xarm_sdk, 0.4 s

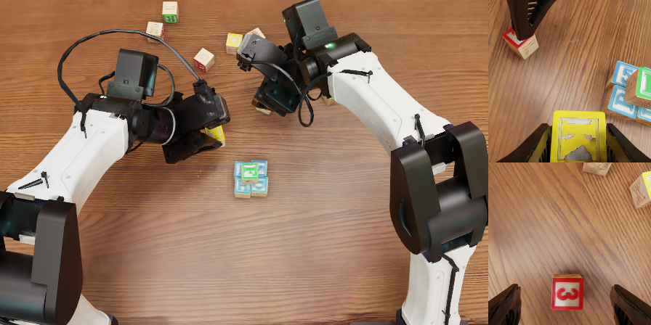R 444 -22 80, 24 45 -86, 90 -43 3, 61. L 347 73 96, 14 -67 -72, -97 -26 4, 30. Camera 33 25 893, 31 -1 -95, -2 -100 0
right.set_servo_cartesian([443.5, -22.0, 79.6, 177.9, -30.5, 65.7])
right.set_gripper_position(531)
left.set_servo_cartesian([347.1, 72.6, 95.7, 176.5, -43.4, -72.8])
left.set_gripper_position(260)

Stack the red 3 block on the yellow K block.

right.set_servo_cartesian([441.7, -26.6, 65.0, 179.9, -30.2, 63.6])
right.set_gripper_position(540)
left.set_servo_cartesian([301.4, 47.6, 122.4, 180.1, -45.1, -85.4])
left.set_gripper_position(150)
